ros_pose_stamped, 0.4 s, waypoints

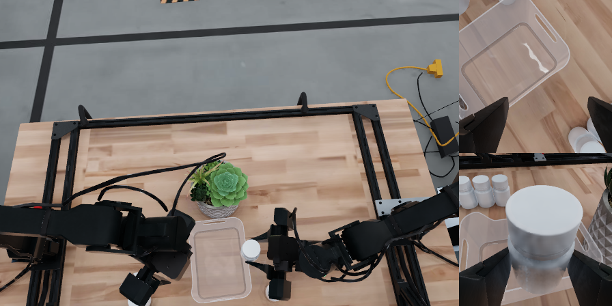R -57 -63 150, 17 86 -48, 98 -18 2, 42. L -80 105 184, -23 -35 -91, -83 56 0, 62. Camera -170 -5 962, 40 -3 -91, -7 -100 0
right_pose: {position: {x: -0.0568, y: -0.0627, z: 0.1500}, orientation: {x: -0.659, y: -0.555, z: -0.396, w: 0.319}}
right_gripper: {position: 0.0420}
left_pose: {position: {x: -0.0797, y: 0.1047, z: 0.1839}, orientation: {x: 0.460, y: -0.862, z: 0.101, w: 0.189}}
left_gripper: {position: 0.0617}

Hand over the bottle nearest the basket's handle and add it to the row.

right_pose: {position: {x: -0.0921, y: 0.0098, z: 0.1400}, orientation: {x: -0.702, y: -0.498, z: -0.421, w: 0.286}}
right_gripper: {position: 0.0300}
left_pose: {position: {x: -0.0810, y: 0.0547, z: 0.2199}, orientation: {x: 0.549, y: -0.808, z: 0.119, w: 0.178}}
left_gripper: {position: 0.0621}
